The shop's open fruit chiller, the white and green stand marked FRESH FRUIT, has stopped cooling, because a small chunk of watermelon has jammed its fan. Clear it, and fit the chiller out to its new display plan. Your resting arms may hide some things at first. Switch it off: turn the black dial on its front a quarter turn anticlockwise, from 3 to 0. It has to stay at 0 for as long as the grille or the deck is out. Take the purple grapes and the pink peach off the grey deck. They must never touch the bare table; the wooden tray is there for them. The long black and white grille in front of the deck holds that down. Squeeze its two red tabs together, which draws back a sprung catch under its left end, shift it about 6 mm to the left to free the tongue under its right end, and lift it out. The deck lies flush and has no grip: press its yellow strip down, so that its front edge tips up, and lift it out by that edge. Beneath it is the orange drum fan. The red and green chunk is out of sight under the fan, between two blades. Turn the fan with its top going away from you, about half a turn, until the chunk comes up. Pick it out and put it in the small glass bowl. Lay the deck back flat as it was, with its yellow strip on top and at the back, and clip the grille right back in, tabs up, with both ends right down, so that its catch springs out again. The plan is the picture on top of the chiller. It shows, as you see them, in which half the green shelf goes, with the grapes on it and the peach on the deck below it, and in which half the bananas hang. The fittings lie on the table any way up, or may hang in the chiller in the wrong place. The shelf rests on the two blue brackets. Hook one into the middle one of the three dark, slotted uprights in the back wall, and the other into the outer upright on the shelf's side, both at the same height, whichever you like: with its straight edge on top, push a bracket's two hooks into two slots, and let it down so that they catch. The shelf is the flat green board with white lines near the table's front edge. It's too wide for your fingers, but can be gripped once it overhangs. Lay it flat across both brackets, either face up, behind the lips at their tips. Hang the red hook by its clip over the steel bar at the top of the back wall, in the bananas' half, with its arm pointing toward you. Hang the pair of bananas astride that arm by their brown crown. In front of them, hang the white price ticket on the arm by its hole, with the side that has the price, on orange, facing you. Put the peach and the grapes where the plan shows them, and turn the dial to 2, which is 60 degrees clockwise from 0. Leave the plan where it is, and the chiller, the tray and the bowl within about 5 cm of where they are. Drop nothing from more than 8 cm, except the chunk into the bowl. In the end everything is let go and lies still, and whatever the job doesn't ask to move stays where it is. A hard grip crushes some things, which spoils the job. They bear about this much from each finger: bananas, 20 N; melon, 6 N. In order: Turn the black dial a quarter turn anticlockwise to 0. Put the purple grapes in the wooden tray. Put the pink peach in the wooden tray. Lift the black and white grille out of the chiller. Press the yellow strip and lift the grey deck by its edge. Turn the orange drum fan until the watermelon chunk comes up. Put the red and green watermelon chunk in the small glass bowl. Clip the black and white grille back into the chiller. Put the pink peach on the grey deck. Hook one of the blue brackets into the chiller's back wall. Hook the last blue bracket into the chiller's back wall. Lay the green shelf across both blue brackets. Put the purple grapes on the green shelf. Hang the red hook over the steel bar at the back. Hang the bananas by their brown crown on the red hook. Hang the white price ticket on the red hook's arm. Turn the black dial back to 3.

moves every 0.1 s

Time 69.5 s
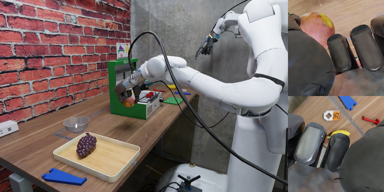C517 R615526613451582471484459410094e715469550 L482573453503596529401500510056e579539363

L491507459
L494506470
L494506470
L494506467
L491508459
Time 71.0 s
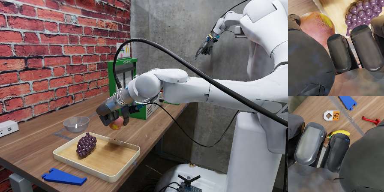C517 R615526613451582471484459410094e715469550 L473581408503596528400500510056e588529351

L496509467
L494511460
L496508472
L497510474500500500490
L497513472
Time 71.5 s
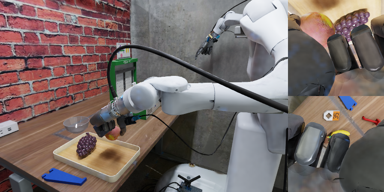C517 R615526613451582471484459410094e715469550 L471586394503596527401500511056e586526349

L496515468
L496510477
L497511488
L498514495
L500515498
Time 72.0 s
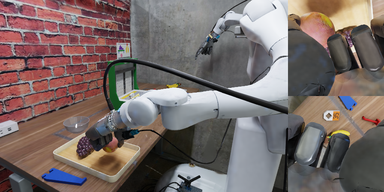C517 R615526613451582471484459410094e715469550 L470593387503596527401501511056e584525349

L500512499
L499509499
L500508500
L500505500
L500505500
